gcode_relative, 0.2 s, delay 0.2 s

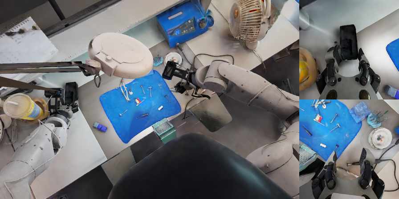R 410 -269 77, 45 33 -83, 59 -80 0, 72. L 605 166 21, 66 -39 -64, -51 -86 0, 54. Camera 189 -2 935, 24 -15 -96, -53 -85 0

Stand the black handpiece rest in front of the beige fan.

T1 G91 G1 X-2.4 Y5.4 Z0.9 A0.4 B-0.1 C1.4 S72.4
T2 G91 G1 X-6.9 Y-0.3 Z21.2 A0.0 B0.2 C-1.5 S13.1
